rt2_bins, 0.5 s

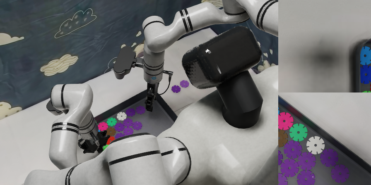R 324 -48 46, 0 0 -100, 63 -78 0, 40. L 284 176 30, 1 -14 -99, -2 -99 14, 3. Camera -178 343 1019, 47 -32 -82, -56 -83 0

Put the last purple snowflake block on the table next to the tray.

0 127 131 123 127 130 129 92 128 128 128 128 128 128 255
